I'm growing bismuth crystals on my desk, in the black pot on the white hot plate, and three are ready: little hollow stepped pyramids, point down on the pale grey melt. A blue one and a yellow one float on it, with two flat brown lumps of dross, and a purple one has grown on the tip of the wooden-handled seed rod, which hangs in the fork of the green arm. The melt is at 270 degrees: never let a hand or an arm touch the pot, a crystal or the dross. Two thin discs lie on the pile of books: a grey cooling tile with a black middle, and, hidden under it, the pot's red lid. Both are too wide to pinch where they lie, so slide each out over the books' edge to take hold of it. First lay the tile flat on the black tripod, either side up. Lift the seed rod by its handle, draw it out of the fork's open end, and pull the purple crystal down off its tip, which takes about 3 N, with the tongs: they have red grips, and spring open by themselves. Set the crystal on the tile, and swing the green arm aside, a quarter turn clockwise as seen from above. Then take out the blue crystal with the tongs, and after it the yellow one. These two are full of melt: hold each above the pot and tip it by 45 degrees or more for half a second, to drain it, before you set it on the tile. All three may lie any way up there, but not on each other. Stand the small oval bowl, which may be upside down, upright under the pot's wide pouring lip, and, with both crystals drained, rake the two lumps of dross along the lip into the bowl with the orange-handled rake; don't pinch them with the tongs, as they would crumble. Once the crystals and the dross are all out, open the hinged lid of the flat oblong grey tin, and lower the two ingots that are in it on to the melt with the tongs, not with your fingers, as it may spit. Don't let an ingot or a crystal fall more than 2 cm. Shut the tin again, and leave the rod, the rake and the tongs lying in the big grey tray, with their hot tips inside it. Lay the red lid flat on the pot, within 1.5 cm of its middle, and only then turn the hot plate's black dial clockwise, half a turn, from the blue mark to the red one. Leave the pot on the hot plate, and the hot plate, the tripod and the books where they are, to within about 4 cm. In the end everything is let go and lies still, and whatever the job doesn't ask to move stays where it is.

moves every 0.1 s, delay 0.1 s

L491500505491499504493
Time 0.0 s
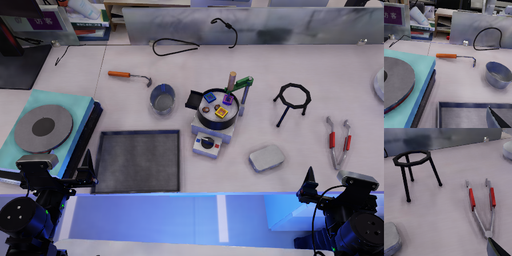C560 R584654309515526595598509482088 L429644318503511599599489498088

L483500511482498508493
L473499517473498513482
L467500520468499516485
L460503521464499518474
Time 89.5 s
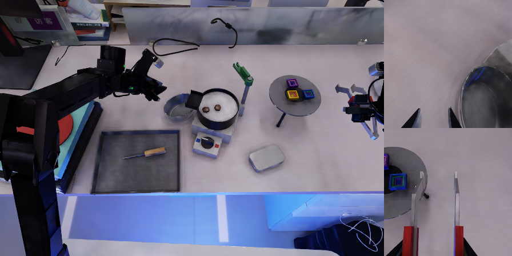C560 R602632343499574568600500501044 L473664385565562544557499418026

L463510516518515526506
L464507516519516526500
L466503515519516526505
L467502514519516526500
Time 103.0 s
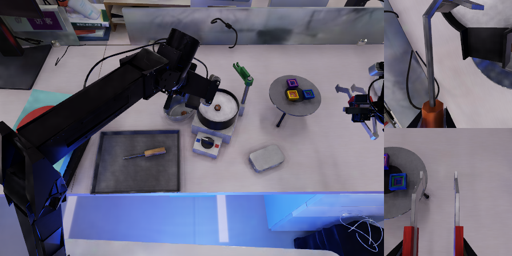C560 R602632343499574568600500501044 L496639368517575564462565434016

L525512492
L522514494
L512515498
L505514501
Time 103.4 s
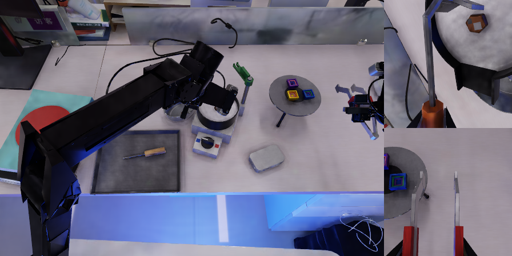C560 R602632343499574568600500501044 L505643365517575564462565434016

L500513503
L499515503
L499515503
L499514503
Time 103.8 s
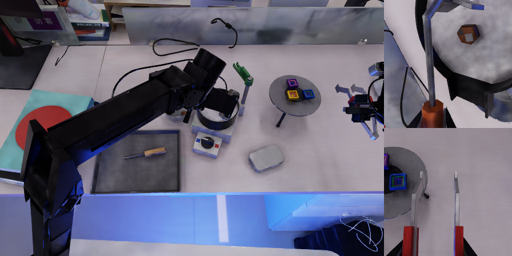C560 R602632343499574568600500501044 L505647365516575564462565434016

L499510503
L499506503
L493503504
L488503506
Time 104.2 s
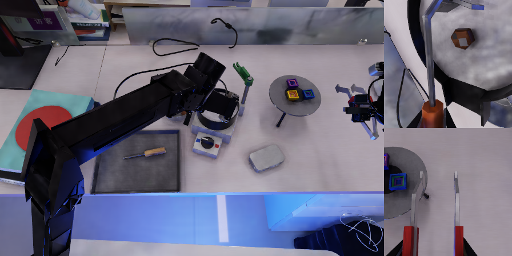C560 R602632343499574568600500501044 L505649365516575564462565434016

L485503506
L483500507
L485500506
L485500506
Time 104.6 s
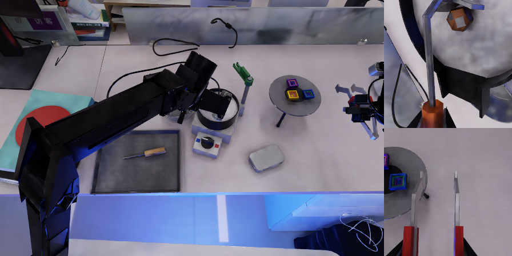C560 R602632343499574568600500501044 L499650367515575564463565433016

L485500506
L486500506
L486500506
L486500506
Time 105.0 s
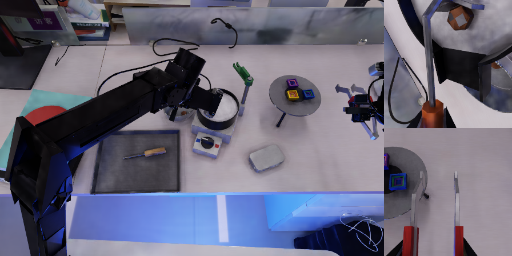C560 R602632343499574568600500501044 L494650369516575564463564433016

L486500506
L485500506
L485500506
L486500506
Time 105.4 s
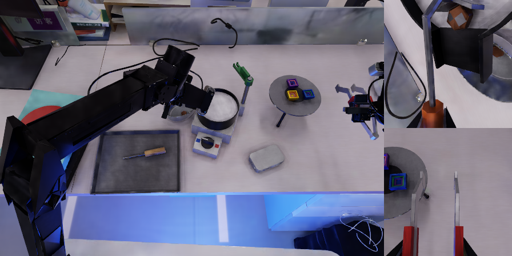C560 R602632343499574568600500501044 L489650371516575564463564433016

L486500507
L486500507
L486500507
L485500506
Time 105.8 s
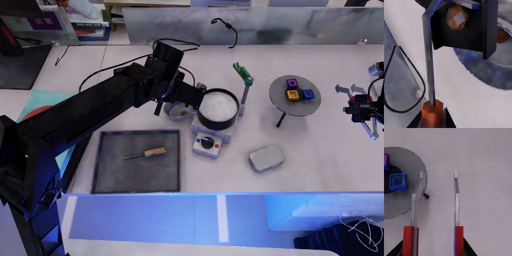C560 R602632343499574568600500501044 L485650373516575564463565433016

L485500506
L485501506
L487499505
L488495504
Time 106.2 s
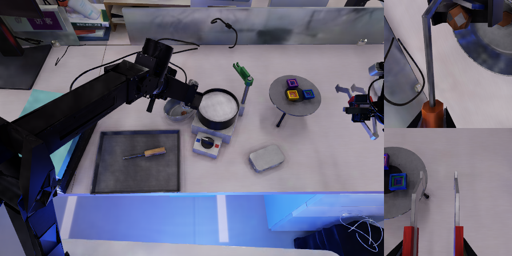C560 R602632343499574568600500501044 L480649375516575564463565433016

L493496502
L497497501
hold
hold
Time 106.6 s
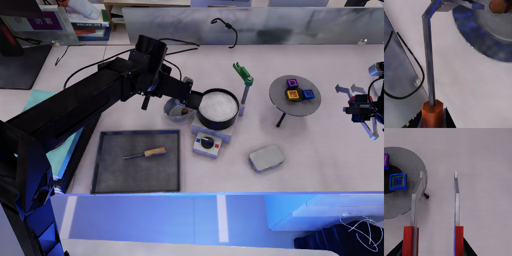C560 R602632343499574568600500501044 L477648376515575564463565433016

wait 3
L491494499
L482489497
L469497489500496497490
L462511482499493493490
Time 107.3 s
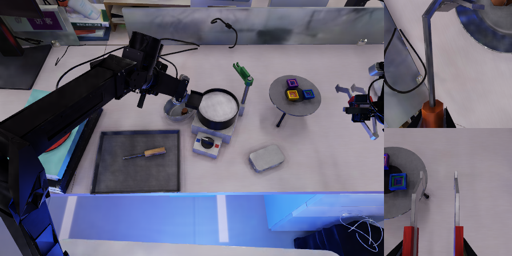C560 R602632343499574568600500501044 L469646373515575565466565432016

L465527468498489487490
L471533460499487483490
L475535455499486481490
L477534455499485481490
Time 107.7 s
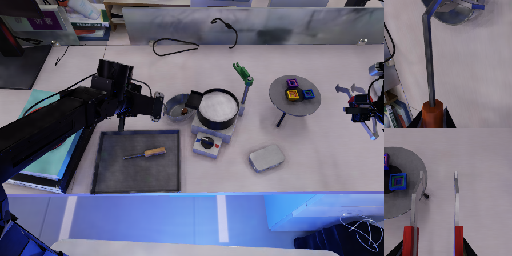C560 R602632343499574568600500501044 L456659356519575564490566426016

L479529461500486483490
L482525467500488485490
L491525482501493489490
L497528494501496494490
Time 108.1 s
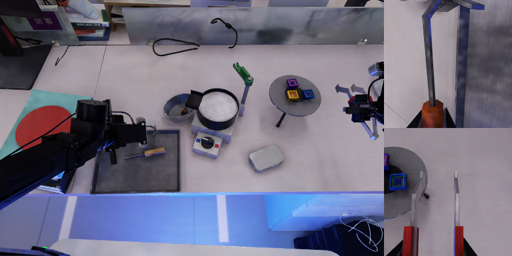C560 R602632343499574568600500501044 L450670345521573566509565425016

L501523501501499497490
L501518502
L502513502
L501514501
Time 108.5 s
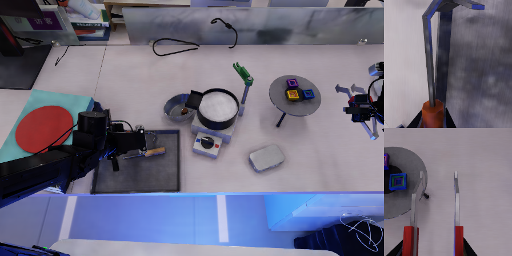C560 R602632343499574568600500501044 L450675345522572566511566425016

L500510500
L500506499
L501503499500499500514
L501504499500499500513
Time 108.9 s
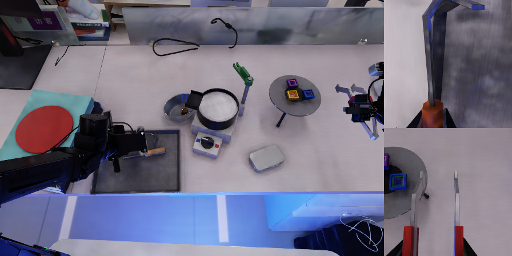C560 R602632343499574568600500501044 L450677346522571567511566426022

L499504499500499500510
L499504499
L499505498
L499505498
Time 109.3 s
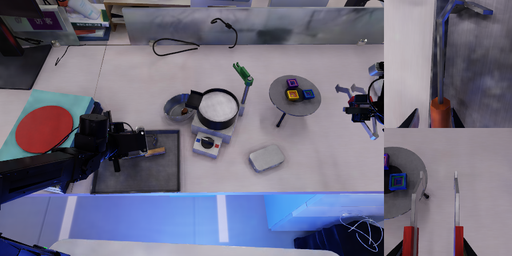C560 R602632343499574568600500501044 L450677346522571567511567426027

L499505498
L499505498
L499505498
L500505498
L500504498
L500502499
hold
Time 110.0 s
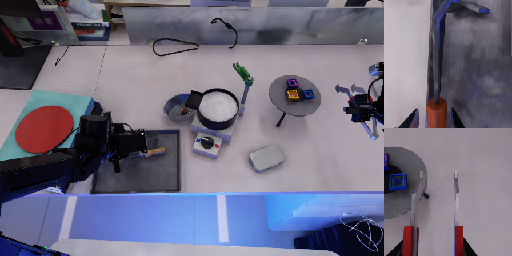C560 R602632343499574568600500501044 L450677345522571567511566426027

hold
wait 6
L498493493
L497485487
L496473485
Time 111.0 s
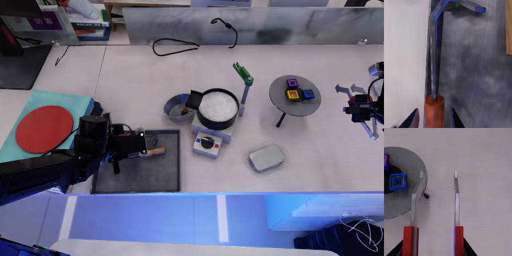C560 R602632343499574568600500501044 L449675343522571567512567426027

L496467485
L514470486496500498500
L531476486494500495500
L548491486492499493507
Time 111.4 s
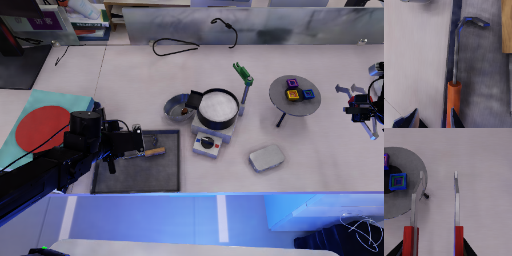C560 R602632343499574568600500501044 L455663339524571566512565425027

L554499489492498492507
L558503491492498491509
L558502492493497491506
L558500493493497491509
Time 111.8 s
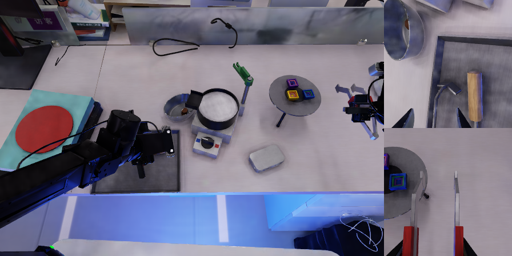C560 R602632343499574568600500501044 L480663334533575558519555419040

L558498493493497491506
L557496492493497491510
L558495492492497491507
L558494492492497490510
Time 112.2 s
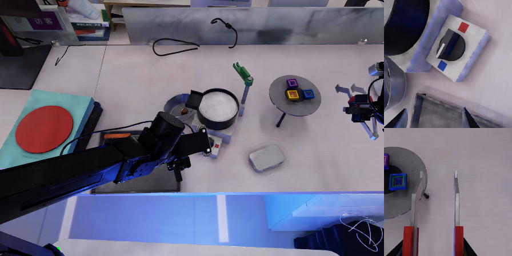C560 R602632343499574568600500501044 L501662331539575553525546415050

L557493493492497490507
L558494494491498490510
L559496495491499490507
L559500496491499489509
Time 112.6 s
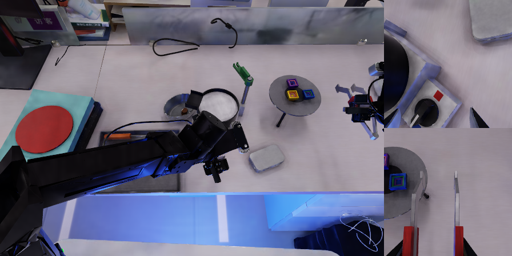C560 R602632343499574568600500501044 L524660329548575546532534412062

L559503497491499489506
L559508501491499490508
L559512503491499490506
L551516505493499491506
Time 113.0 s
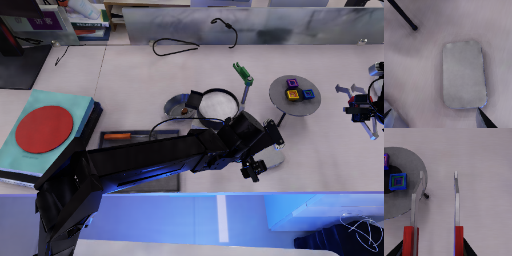C560 R602632343499574568600500501044 L550665328557572538537519409073

L545517506494500492500
L533511506496500494500
L523506505497500495500
L512500502499500497500
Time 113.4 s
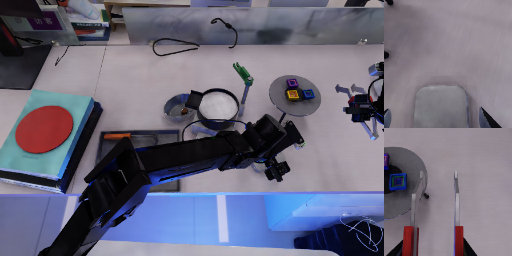C560 R602632343499574568600500501044 L560670330561571535539512409076

L505497500
L503495500
L502495500
L502495500
L502496500
L502496500
L502496500
L502496500
L502496500
L501496500
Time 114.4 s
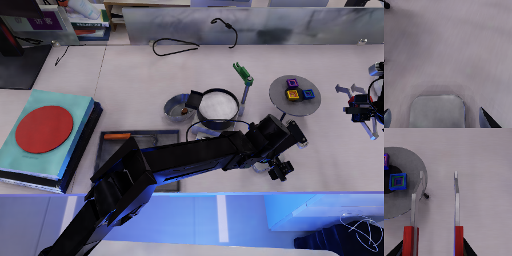C560 R602632343499574568600500501044 L561670330562570535539511409076

L501497500
L501498500
L500498500
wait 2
L500504501498501499500
L500510501496501498500
L498515502495500498500
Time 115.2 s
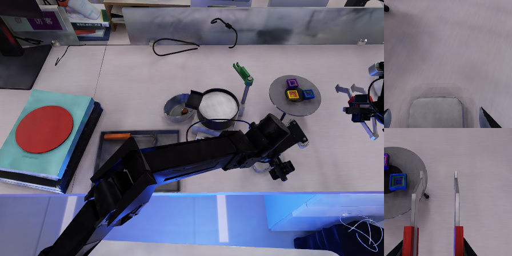C560 R602632343499574568600500501044 L562672330564570532538508408076

L497518502494500498500
L498515502495500498500
L499513502495500498500
L499509501497500499500
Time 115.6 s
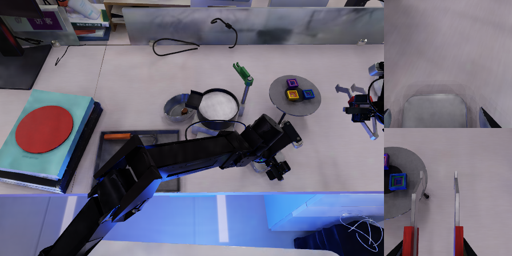C560 R602632343499574568600500501044 L561677331565571528539502408076

L499505501
L499501501499500500476
L499501500499500500476
L499502500499500500487
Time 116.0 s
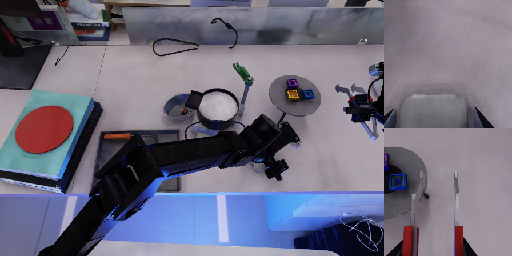C560 R602632343499574568600500501044 L561677331565570528538501408060

L499502501500500500493
L499502501500500500493
L499502501500500500493
L498500501493500497490
L498498501487500494490
L499497499481501492490
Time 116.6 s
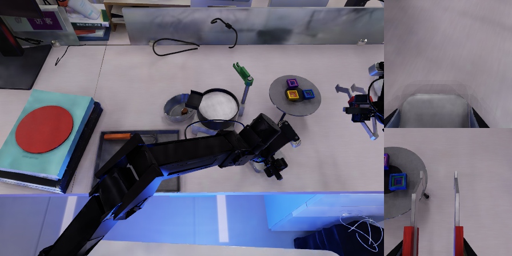C560 R602632343499574568600500501044 L562676331569569521538490408060

L499497500480501492490
L498497500480501492490
L498497500480501492490
L498498500482501494490
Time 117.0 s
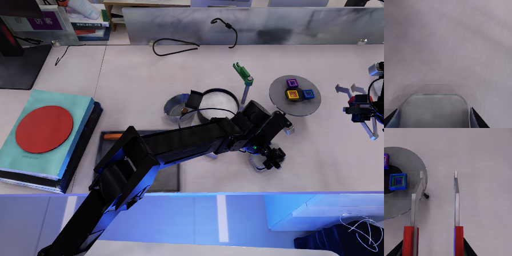C560 R602632343499574568600500501044 L561674332575566506536467412060

L498499499484501495490
L498500499490500497514
L498501498495500499509
L499501497498501500505
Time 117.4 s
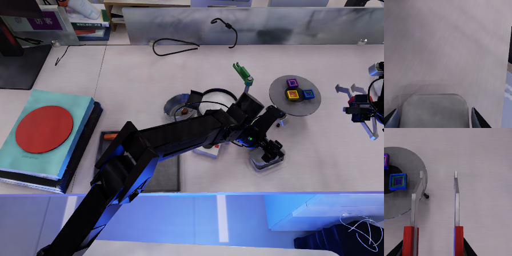C560 R602632343499574568600500501044 L561673333578562498534454418069

L499501498
L499501498
L499501498
L499502499508500505500
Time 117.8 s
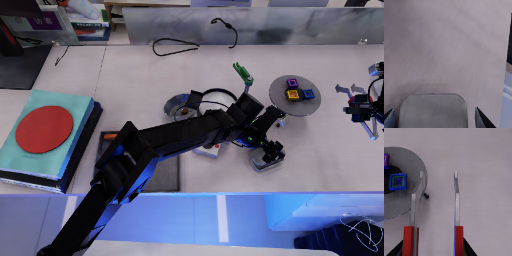C560 R602632343499574568600500501044 L561673332578562498534454418068

L498503500517499509500
L499502501527499513500
L500496502532500514500
L500491504535499514495
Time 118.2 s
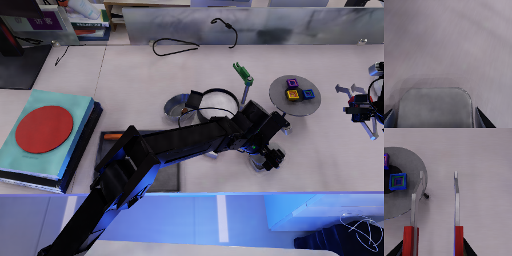C560 R602632343499574568600500501044 L561676331568571519539488409067

L499488505535499514495
L497485505535499514491
L495482505535498515494
L491478506533498514490
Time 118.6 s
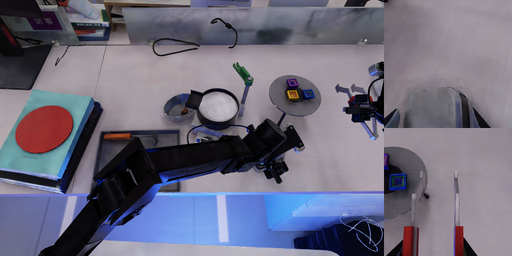C560 R602632343499574568600500501044 L560674331557569545536528411058

L487474507532498513492
L485475511521498508485
L485476514511499503488
L485484516493499496490
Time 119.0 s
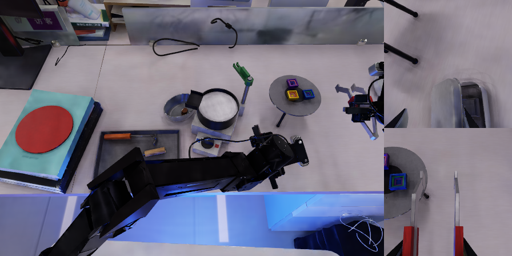C560 R602632343499574568600500501044 L556668332551560562531554422041

L484491518481499490500
L486497514478499490500
L491498508480500491500
L497497500488501495500
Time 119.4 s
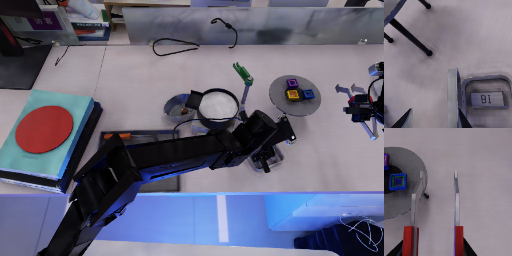C560 R602632343499574568600500501044 L551666340557568546537529412037

L500497497495501497500
L501491495
L502483494
L504474492
